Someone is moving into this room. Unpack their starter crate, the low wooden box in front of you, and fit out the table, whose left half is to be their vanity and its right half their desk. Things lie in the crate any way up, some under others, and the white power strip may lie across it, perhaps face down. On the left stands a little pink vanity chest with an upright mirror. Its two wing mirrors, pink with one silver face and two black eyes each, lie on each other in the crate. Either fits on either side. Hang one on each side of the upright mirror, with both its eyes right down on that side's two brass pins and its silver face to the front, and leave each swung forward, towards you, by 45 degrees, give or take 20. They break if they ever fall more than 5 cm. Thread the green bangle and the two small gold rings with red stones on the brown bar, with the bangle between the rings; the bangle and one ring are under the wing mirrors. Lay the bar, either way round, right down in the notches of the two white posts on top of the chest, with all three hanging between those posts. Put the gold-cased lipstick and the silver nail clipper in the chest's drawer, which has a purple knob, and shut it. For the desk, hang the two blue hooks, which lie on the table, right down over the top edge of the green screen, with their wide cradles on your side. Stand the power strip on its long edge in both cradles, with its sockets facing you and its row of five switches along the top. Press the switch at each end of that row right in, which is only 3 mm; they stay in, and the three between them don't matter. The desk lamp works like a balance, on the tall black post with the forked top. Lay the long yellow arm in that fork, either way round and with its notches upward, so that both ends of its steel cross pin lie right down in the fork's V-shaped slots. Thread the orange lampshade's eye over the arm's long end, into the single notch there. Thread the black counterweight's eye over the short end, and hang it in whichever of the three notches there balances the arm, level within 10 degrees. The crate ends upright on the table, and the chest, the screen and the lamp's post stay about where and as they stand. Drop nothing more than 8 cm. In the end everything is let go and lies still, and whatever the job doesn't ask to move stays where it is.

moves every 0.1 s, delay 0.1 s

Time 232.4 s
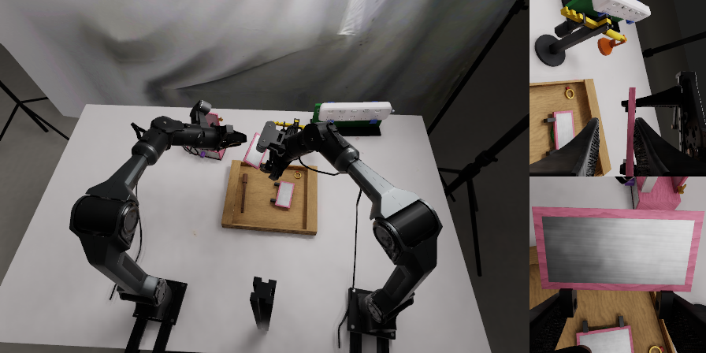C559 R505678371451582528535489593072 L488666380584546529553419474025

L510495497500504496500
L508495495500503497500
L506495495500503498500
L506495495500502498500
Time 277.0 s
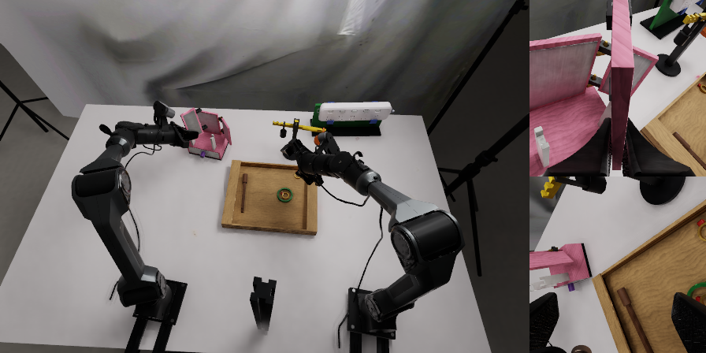C559 R524690378451568555555573459085 L446692406573552545565471429006

R528501486502494488500 L468503512507501504496
R533500484503493486500 L463504516508501505496
R535500483504492485500 L464511520509500506496
R536500482503492485500 L467517523509501507496
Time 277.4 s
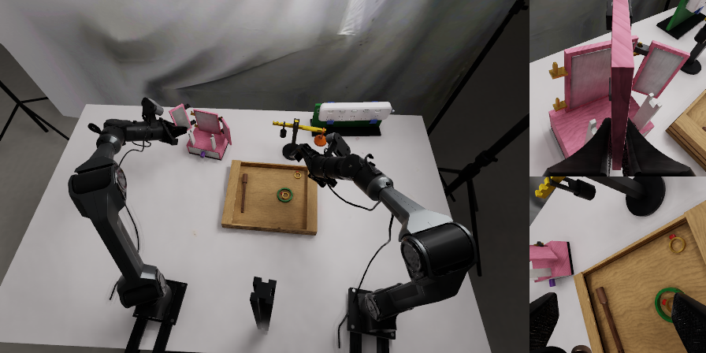C559 R532689373456571555566567466085 L436693411570551550566480427006

R535500482503492485500 L472522523509502507496
R535500482503492485500 L486526525508502507496
R535500482503493484500 L497528527508502506496
R534500482503493484500 L505528529508501506496
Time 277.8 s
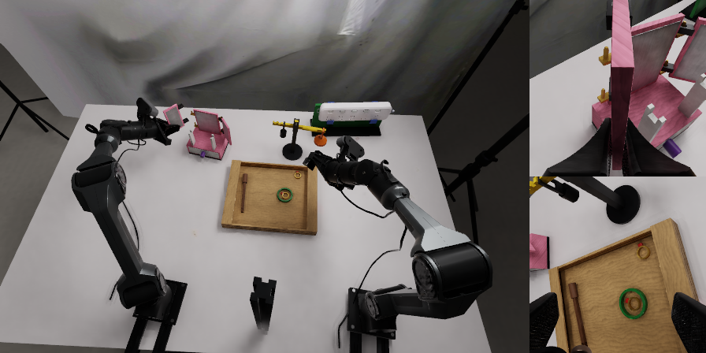C559 R543687367462575554578558474085 L429701420568551553565492424006

R537499480503493482500 L507518521506501504496
R540498479503492481500 L504508511504500502496
R532499483502494485500 L500500504
R533498482502494484500 L498497502
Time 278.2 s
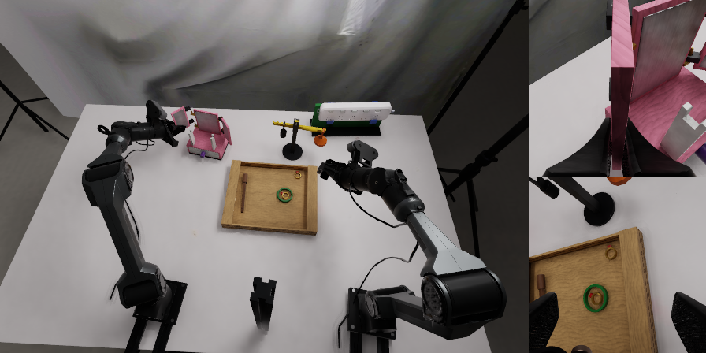C559 R553685361472578555588544483085 L431707425567550555564499423006

R535497480503494482500 L498498501
R529499483502495485500 L498498501
R529499483501495484500 L498498501
R528499484501495485500 L498498500
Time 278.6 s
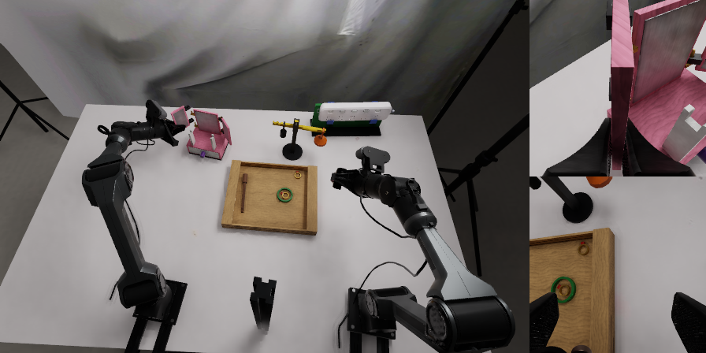C559 R562683355481580557595529491085 L431707426567550555564500423006

R528498484501496485500
R521500489501497489500
R518501490500498490500
R517501491500498491500
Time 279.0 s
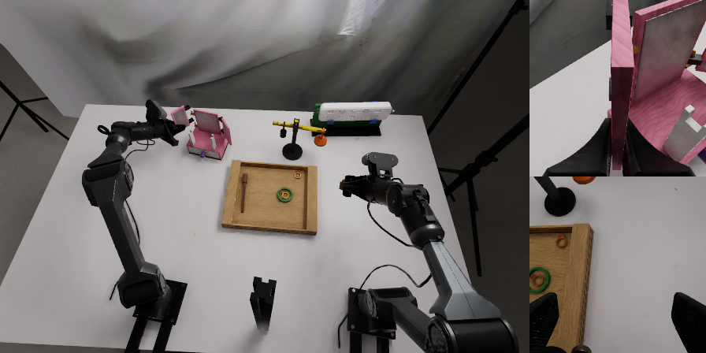C559 R569681351489581558599517496085 L431707426567550556564500423006

R516500491500498492500
R515501492500498493500
R513501493499499493500
R512501493499499493500
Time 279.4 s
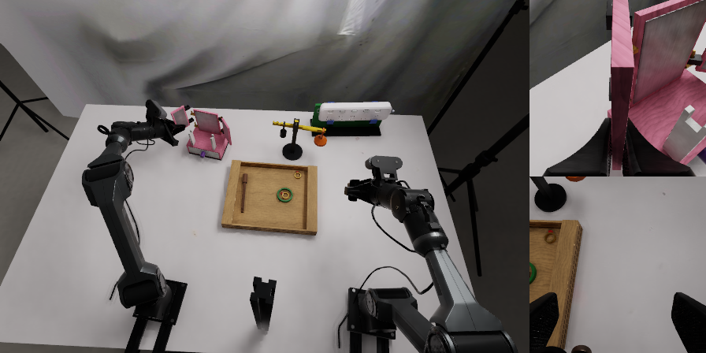C559 R572680348493580559600510499085 L431707426567550556564500423006

R512501493499499494500
R511501494500499494500
R509502495499500496500
R507503497499500497500
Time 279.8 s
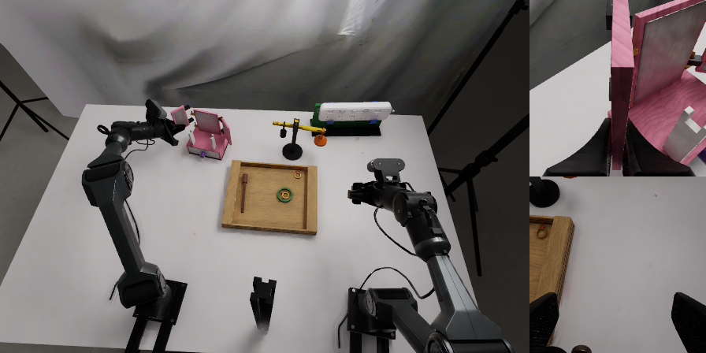C559 R575680347496580560600504501085 L431707426566550556564500423006

R506503498
R505503498
R504503498
R503503498
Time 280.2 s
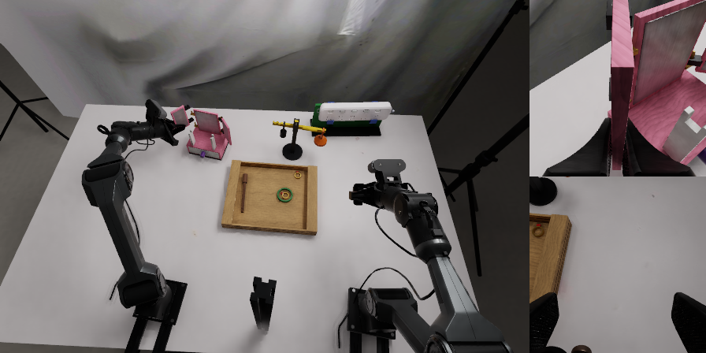C559 R575680346497580560600503501085 L431707426566550556564500423006

R503503499
R502502499
hold
hold
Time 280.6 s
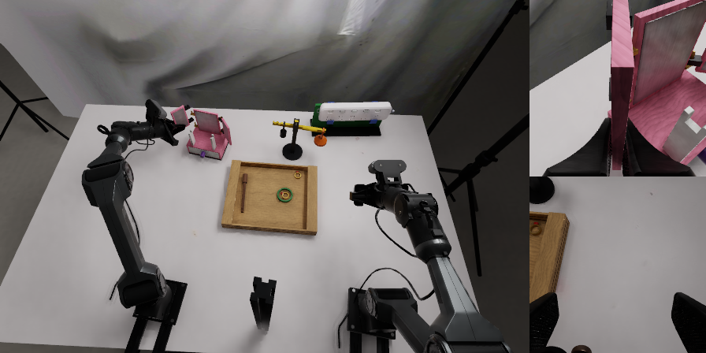C559 R576680346498581559600502501085 L431707426566550556564500423006

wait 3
L502502501
L504504501
L506506501
L507507501
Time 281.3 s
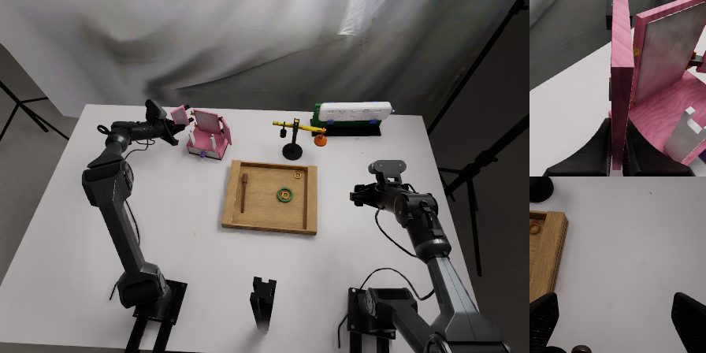C559 R576680346498581559600502501085 L431707426566550556565500424006

L507506501
L506505501
L504505500
L503505500
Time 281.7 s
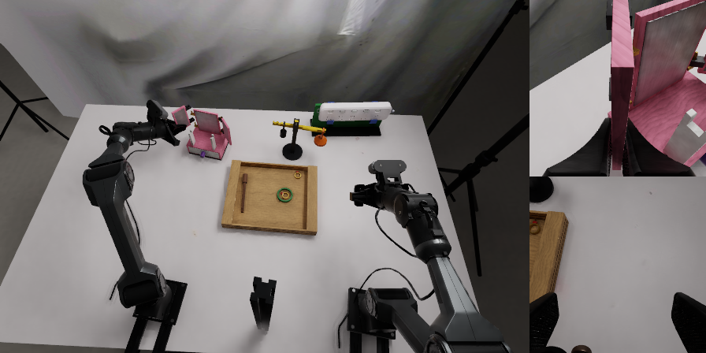C559 R576680346498581559600502501085 L432707426566549557565500424006

L504505500
L503505500
L503504500
L503504500
L502502500
hold
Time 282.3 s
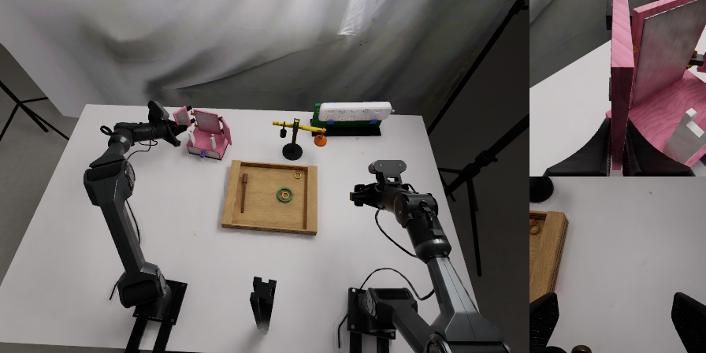C559 R576680346498581559600502501085 L432708426566550556565500424006

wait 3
L500502500
L501504500
L500504500
L500503500
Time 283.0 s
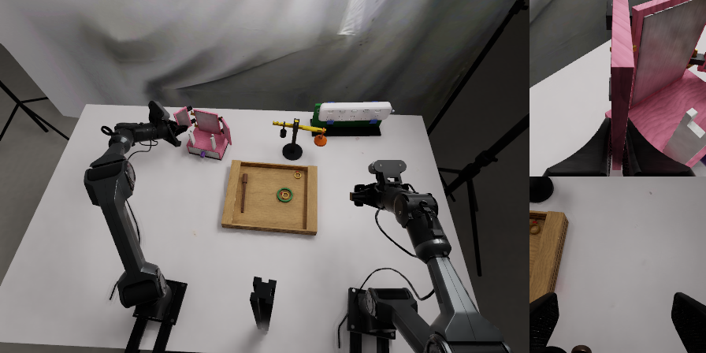C559 R576680346498581559600502501085 L433709426566550556565500424006

L501503499
L501504500
L500505500
L500506500
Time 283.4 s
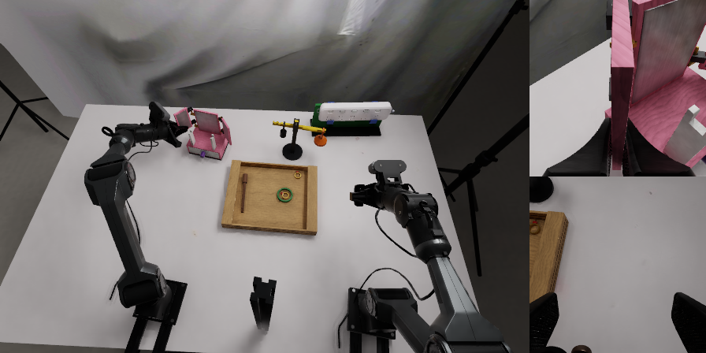C559 R576680346498581559600502501085 L433710426566550556565500424006

L500507500
L500507500
L499505499
L499505499
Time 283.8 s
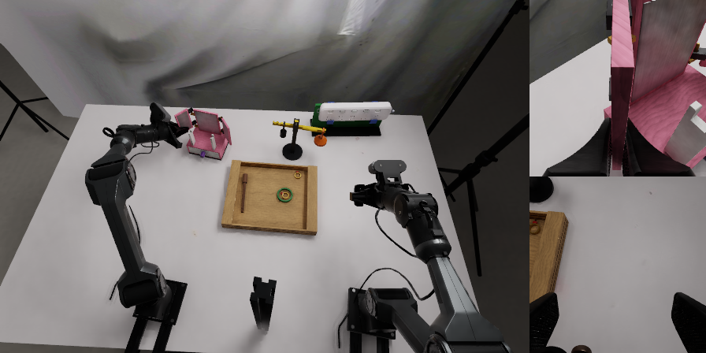C559 R576680346498581559600502501085 L433711426567549556564501423006

L499504499
L499502500
hold
hold
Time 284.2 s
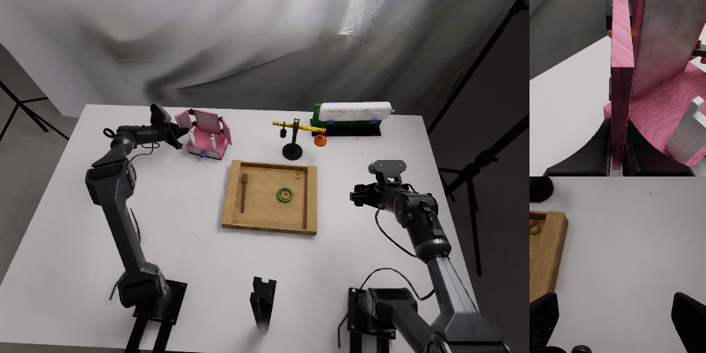C559 R576680346498581559600502501085 L433712426566550556564500424006

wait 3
L499502500
L499503500
L499504500
L499505500
L499503500
L499502500
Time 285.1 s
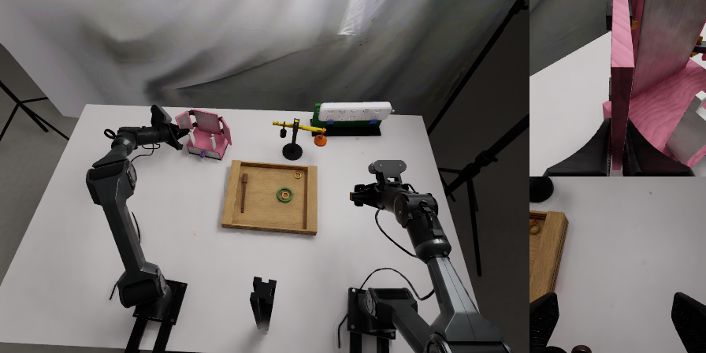C559 R576680346498581559600502501085 L433713426566550556564500424006

hold
hold
L499501500500499500518
L499501500500499500518
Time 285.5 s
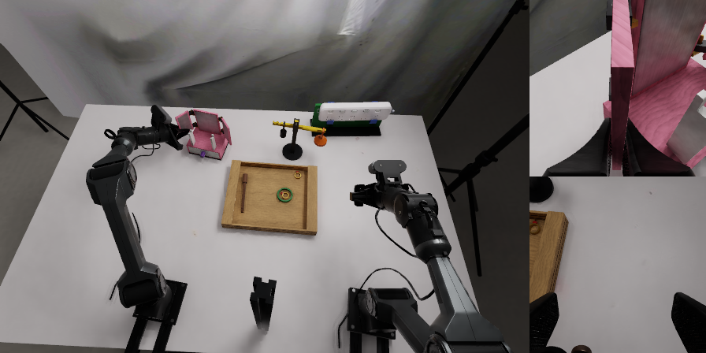C559 R576680346498581559600502501085 L433713426566550556565500424008

L500501499500500500513
L500500499
hold
hold
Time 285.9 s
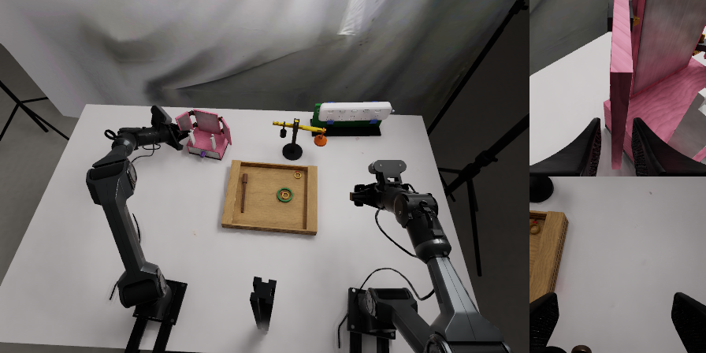C559 R576680346498581559600502501085 L433714426566550556565500424022

hold
L497498497
L494496495
L486489486
L478480479
L478479478
L484484484
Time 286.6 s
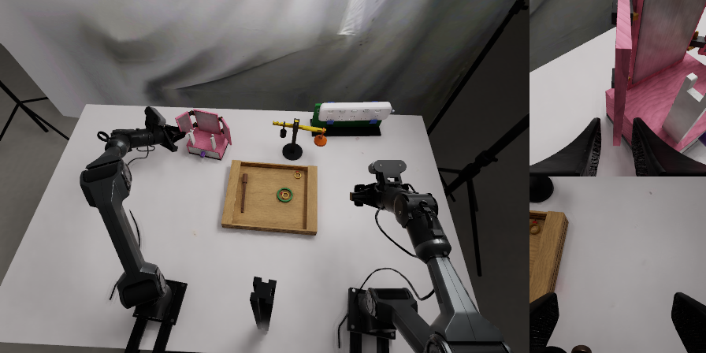C559 R576680346498581559600502501085 L428711422566549557566499425022

L492490488
L497493490
L498493491
L501490486493498504500
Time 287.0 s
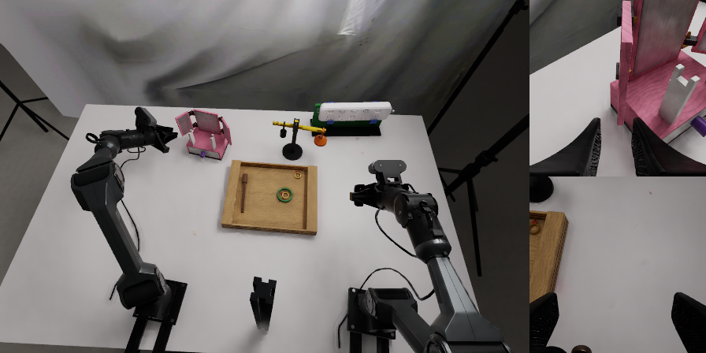C559 R576680346498581559600502501085 L423708419566549557566499425022

L505488481487494508500
L513489476482490510500
L522491476481489511500
L531495475481488511500
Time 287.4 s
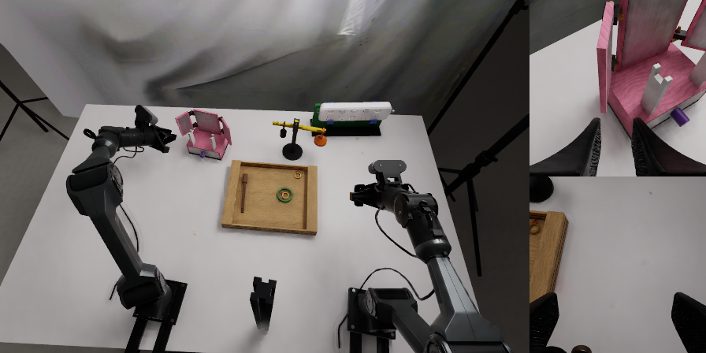C559 R576680346498581559600502501085 L425704413558562554571495430022

L534497475481487511500
L524498483487490509500
L525499487489490508500
L529501488490490508500
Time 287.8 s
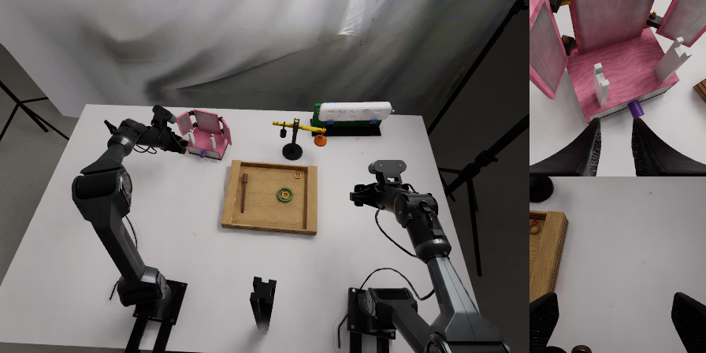C559 R576680346498581559600502501085 L436703405545577545579490439022

L524500491492491507500
L529501491493491507500
L532501491493490507500
L526500493495491506500
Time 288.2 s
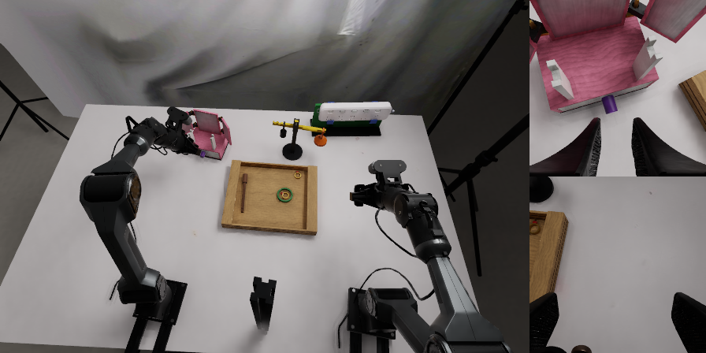C559 R576680346498581559600502501085 L445704400534585540585491448022

L529501493495491506500
L532502492495491507500
L527501494496491506500
L531501494497491506500
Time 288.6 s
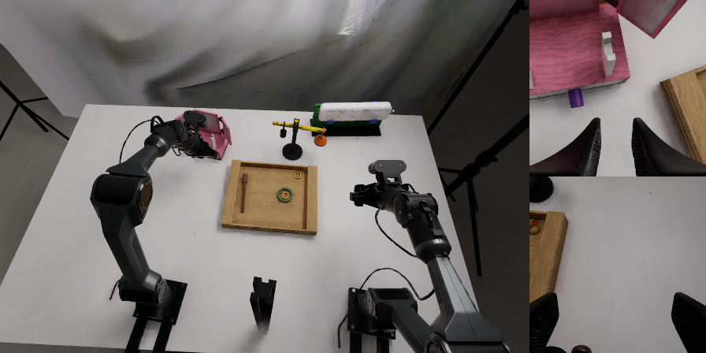C559 R576680346498581559600502501085 L455706396524591535590493457022

L533501493497491506500
L531501493497491506500
L533505490497491507500
L534507489497489508500
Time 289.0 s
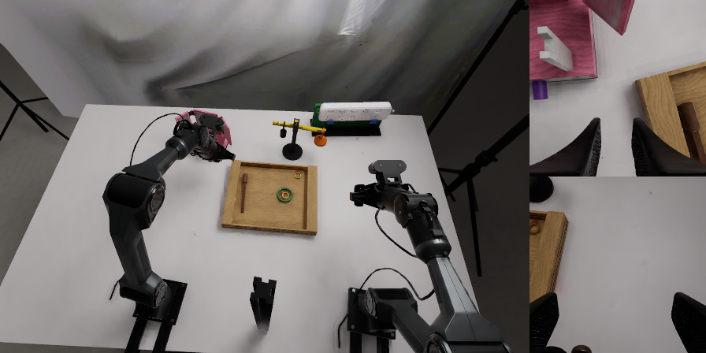C559 R576680346498581559600502501085 L465707392514593533594497466022

L532507489498490508500
L533508488498489508500
L531508488499489508500
L529508489500489508500
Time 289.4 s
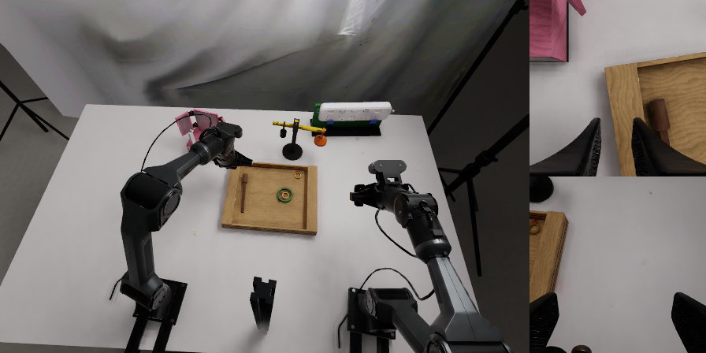C559 R576680346498581559600502501085 L476710386502595530597505476022

L524506491500491507500
L518506494501491507500
L513506496501492506500
L510506498502493506500
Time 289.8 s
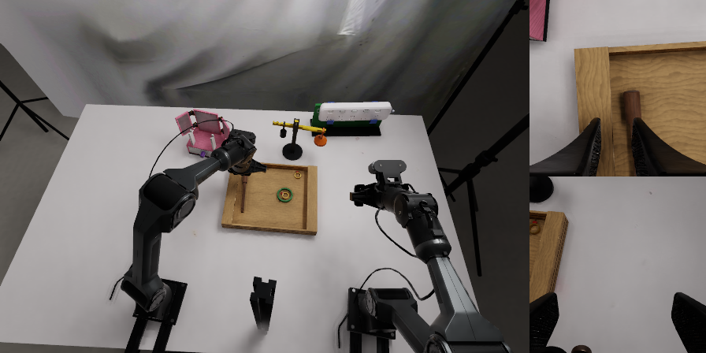C559 R576680346498581559600502501085 L484713382492596528598512487022

L508505499502495505500
L507503500502496504500
L508502500502496504500
L508502500502496504500
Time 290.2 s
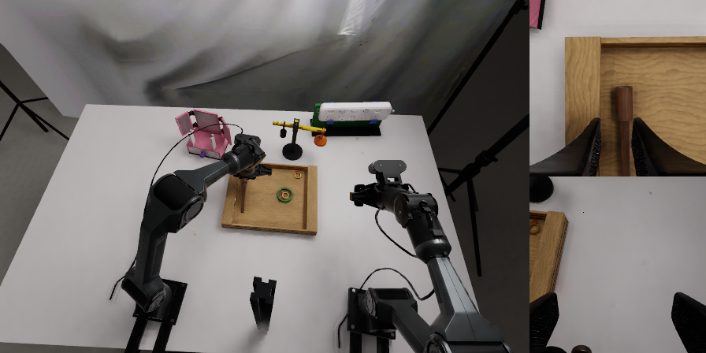C559 R576680346498581559600502501085 L486716380486595528598517493022

L508503500502496504500
L506502501502497503500
L504500502502499502500
L502498503
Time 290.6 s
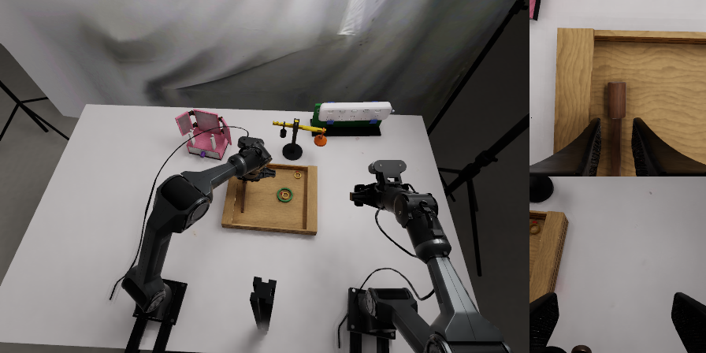C559 R576680346498581559600502501085 L488718379482594527598520497022

L502497503
L502497503
L501497503
L501497503
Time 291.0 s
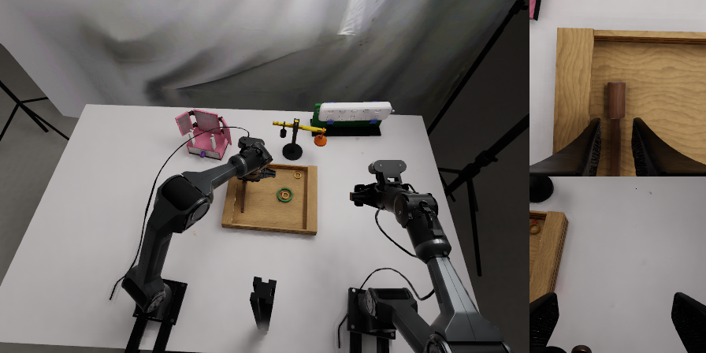C559 R576680346498581559600502501085 L488718379481594528598520497022

L501498502
hold
hold
hold
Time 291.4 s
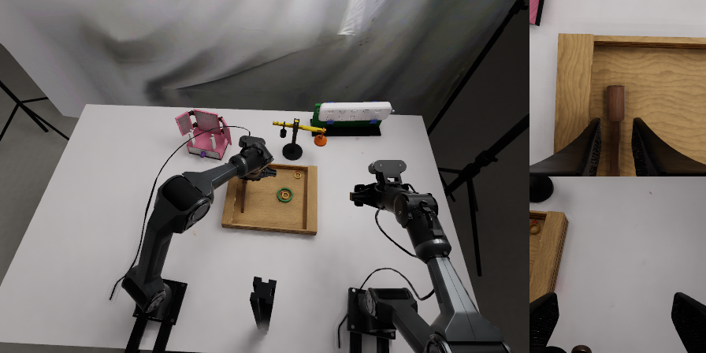C559 R576680346498581559600502501085 L488717380481594529598521497022

hold
L497510503501500499506
L495518505501500499506
L494523506
L494523506501500498500
L494517505
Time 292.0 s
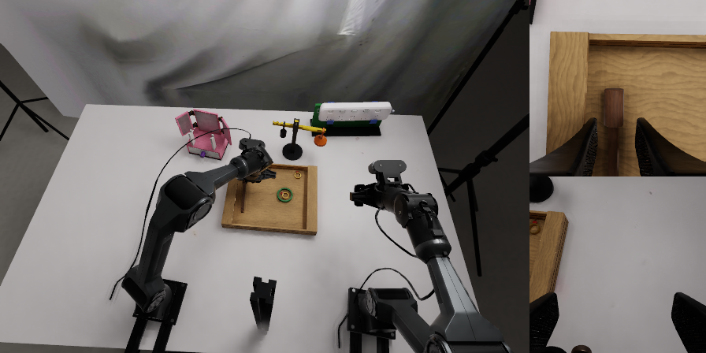C559 R576680346498581559600502501085 L488721381481594530598521497028

L495514504
L496512504
L496512504500500498500
L496512504
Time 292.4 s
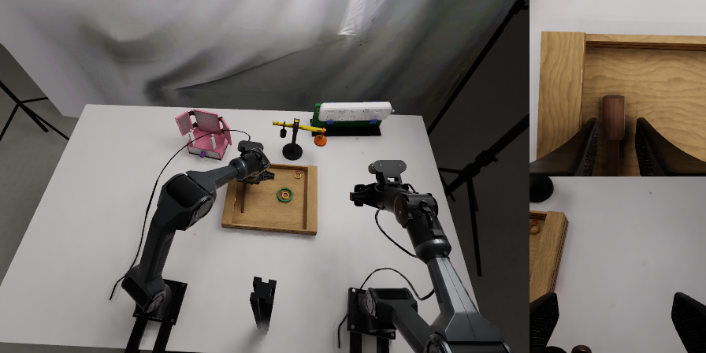C559 R576680346498581559600502501085 L487725382482594531598520497028

L496509502
L498508501500500493500
L500508501500501488500
L502507501500501483500
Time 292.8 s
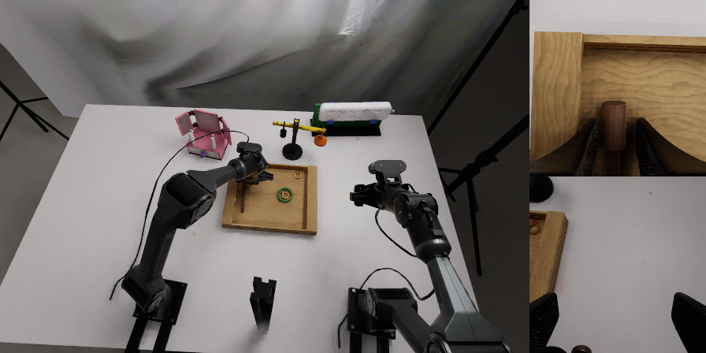C559 R576680346498581559600502501085 L486728383485594530599517497028

L504503502500501481500
L503502501500501486500
L501501501500500492500
L499501500500500497500
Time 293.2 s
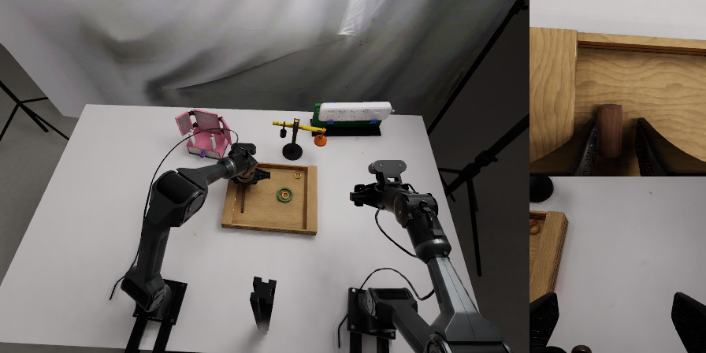C559 R576680346498581559600502501085 L488729383501596529600501496028

hold
hold
hold
hold
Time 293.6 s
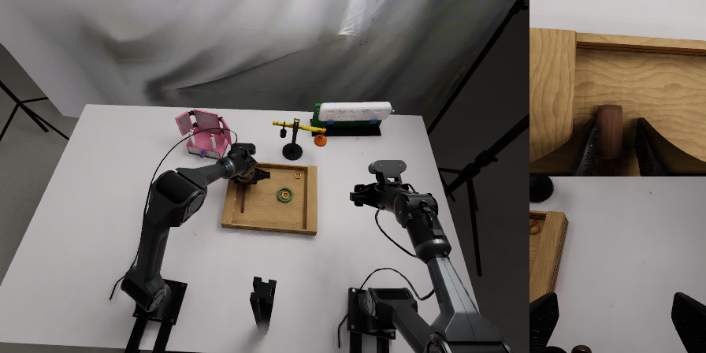C559 R576680346498581559600502501085 L488729383502595530600500496028

hold
hold
hold
hold
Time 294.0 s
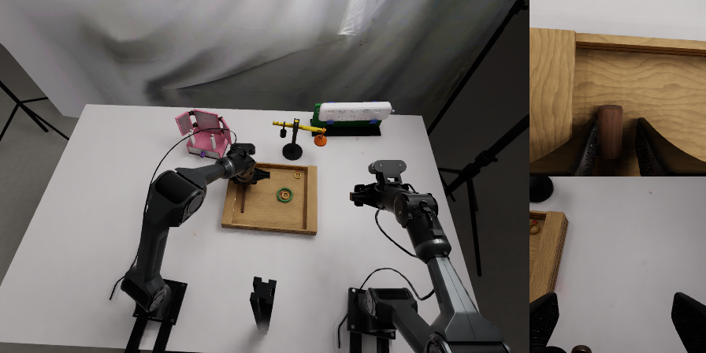C559 R576680346498581559600502501085 L488729383503595530600498496028

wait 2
L498500500500500500473
L499500499500500500473
L501500499500500500485
L503500499500500500485
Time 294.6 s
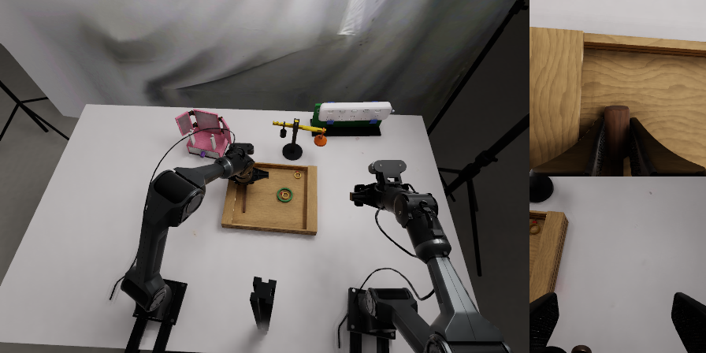C559 R576680346498581559600502501085 L487729383503595530600498497016

L502500499500500500485
L502477499
L501454499
L498446503502495495490
L497447510504489489490
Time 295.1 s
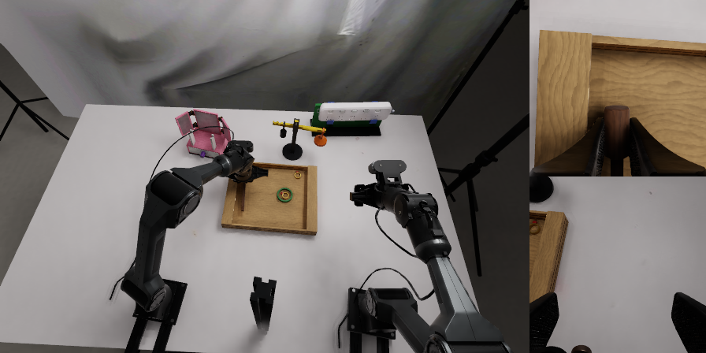C559 R576680346498581559600502501085 L486723382501596529600499497016

L493458516505485485490
L488464519505482483490
L486465522506481482490
L485464525507481482490
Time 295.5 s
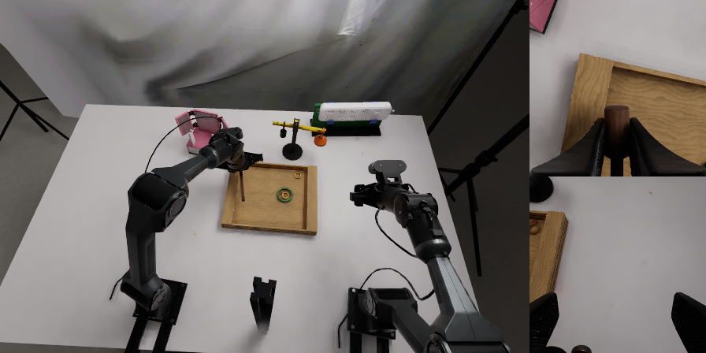C559 R576680346498581559600502501085 L483711386509594532598486512016

L484464526508481482490
L483465526508481482490
L484464528508481481490
L484463529508481481490
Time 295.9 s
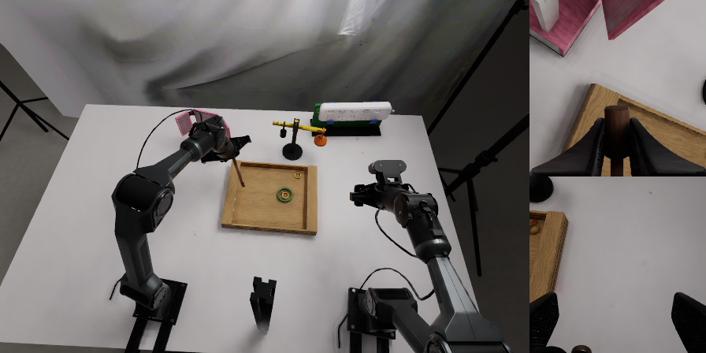C559 R576680346498581559600502501085 L476702393518590539589468532016

L484462530509481481490
L483461532510481482490
L483460533510481482490
L483460534510482482490
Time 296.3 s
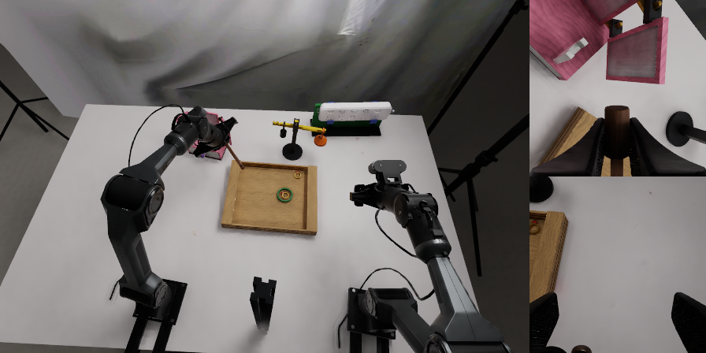C559 R576680346498581559600502501085 L470694401524584548573451547016

L483460535511482481490
L483461535511482481490
L489471526509488487490
L496481516506493493490
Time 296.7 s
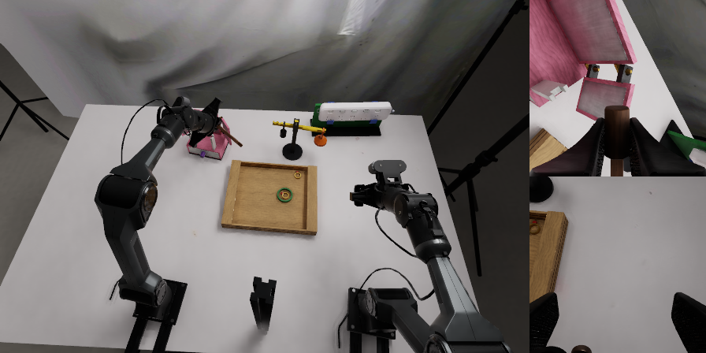C559 R576680346498581559600502501085 L464685411528575560552436556016

L500490509504497497490
L502493507503499498490
L502492507503499498490
L502492506503499499490
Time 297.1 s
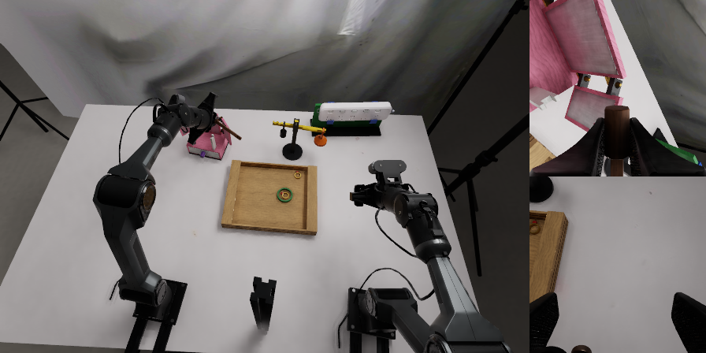C559 R576680346498581559600502501085 L463683413529573562547433557016

L502493505503500499490
L501495503
L501498502
hold
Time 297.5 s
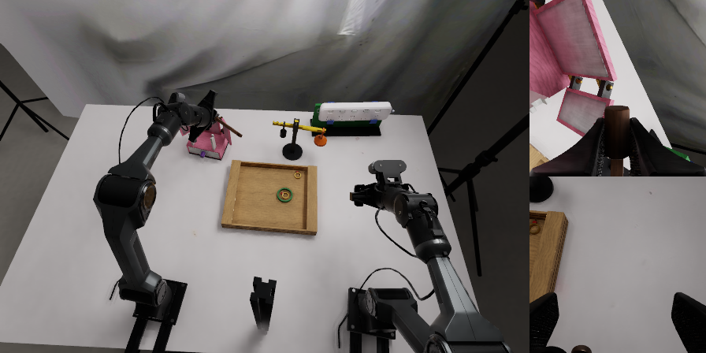C559 R576680346498581559600502501085 L463681414529571564546431556016

hold
hold
hold
R491506510497499500460
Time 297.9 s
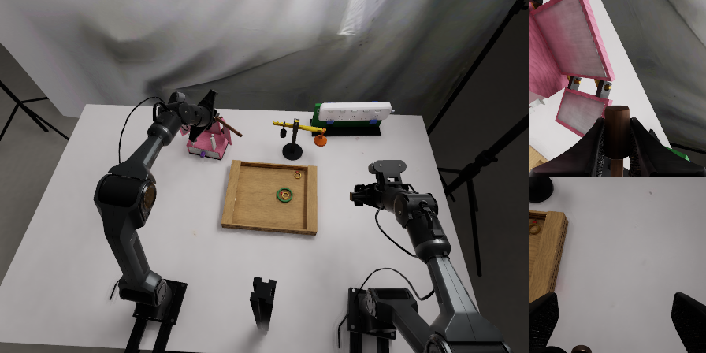C559 R576680346498581559600502501085 L464681414529571564547431555016

R481511520493498501460
R474513528492498502467
R480509523494499501486
R479510522495499501495
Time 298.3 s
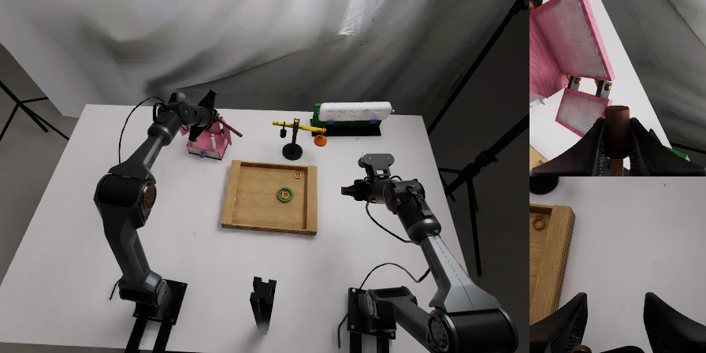C559 R571685351496585552600503502040 L464681414529571564547431555016

R476510525494499501500
R472514528493498501500
R478510521495499501500
R478512519495499500500
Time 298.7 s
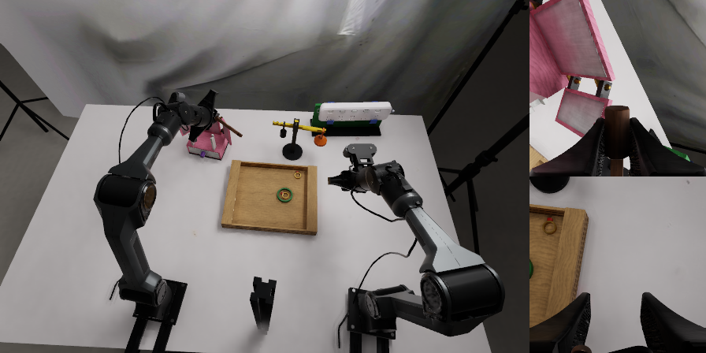C559 R564689359494589545600504504037 L464681414529571564547431555016

R475514521494499500500
R470517525493499500500
R477512518495500500500
R477513517495500499500
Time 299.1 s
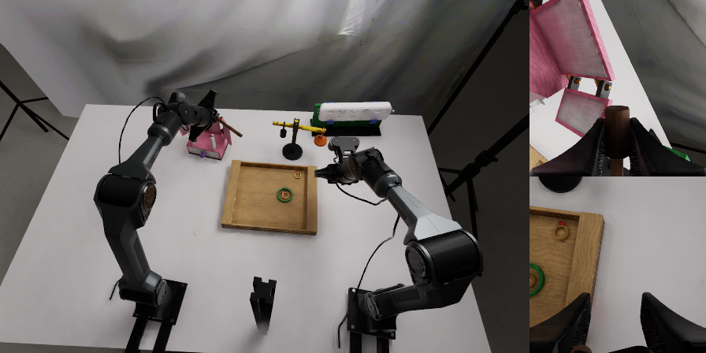C559 R556695366494592539600505505037 L464681414529571564547431555016

R475515518494500499500
R470518522493500499500
R477514516495500499500
R478516515495500499500
